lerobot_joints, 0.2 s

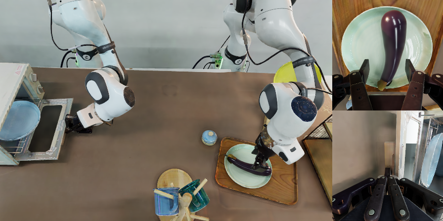R joints 13 21 7 -117 -52 107 53, 535 -394 36, 2 -76 -65, -2 -65 76, 0. L joints -31 30 24 -91 -16 119 -72, 678 334 72, -2 -2 -100, 96 -27 -1, 60. Camera 1045 -51 890, -59 6 -81, 2 100 6
{"right_j1.pos": 13.4, "right_j2.pos": 21.2, "right_j3.pos": 6.7, "right_j4.pos": -117.2, "right_j5.pos": -52.4, "right_j6.pos": 106.6, "right_j7.pos": 52.8, "right_grip.pos": 0, "left_j1.pos": -30.7, "left_j2.pos": 30.5, "left_j3.pos": 23.8, "left_j4.pos": -91.3, "left_j5.pos": -16.2, "left_j6.pos": 118.8, "left_j7.pos": -71.9, "left_grip.pos": 68}

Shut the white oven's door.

{"right_j1.pos": 10.8, "right_j2.pos": 13.0, "right_j3.pos": 6.5, "right_j4.pos": -119.9, "right_j5.pos": -47.4, "right_j6.pos": 107.9, "right_j7.pos": 44.5, "right_grip.pos": 0, "left_j1.pos": -31.0, "left_j2.pos": 29.1, "left_j3.pos": 25.7, "left_j4.pos": -88.6, "left_j5.pos": -11.9, "left_j6.pos": 109.9, "left_j7.pos": -72.5, "left_grip.pos": 68}
